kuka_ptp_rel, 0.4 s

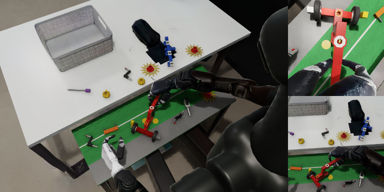R joints -47 -13 52 24 -35 -2 28, 444 43 -29, -18 34 -92, 72 69 11, 16, tips 1 92 166, -1 130 182, -14 93 121, -32 100 124, -51 106 119. L joints 12 11 15 -14 9 14 -12, 361 276 -2, 63 -73 -25, 75 66 -1, 22, tips -4 100 163, -4 147 168, 12 111 112, 28 109 113, 48 110 110. Camera -14 345 882, 48 -26 -84, -47 -88 0

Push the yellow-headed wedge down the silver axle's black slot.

R: PTP_REL {A1 1.29, A2 1.39, A3 -1.29, A4 -3.01, A5 -2.08, A6 11.27, A7 1.19}
R: GRIP(0.0)
L: PTP_REL {A1 -0.29, A2 -0.94, A3 1.17, A4 -0.03, A5 0.94, A6 0.10, A7 -1.40}
L: GRIP(27.9)
